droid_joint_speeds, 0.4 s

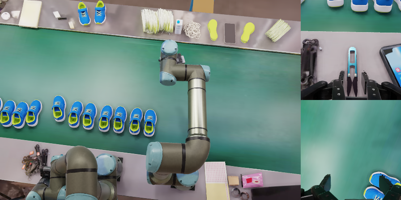R joints 93 -86 94 -99 -90 -106, 508 -48 270, 0 0 -100, -94 -35 0, 87. L joints 190 -86 146 -144 -125 -77, -35 508 21, 57 0 -82, 0 -100 0, 34. Camera -132 -39 1714, 32 4 -95, 12 -99 0

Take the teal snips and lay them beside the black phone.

[0.00, 0.00, 0.00, 0.00, 0.00, 0.00, 0.01, -0.01, -0.20, -0.05, 0.23, 0.01, -0.01, 0.09]
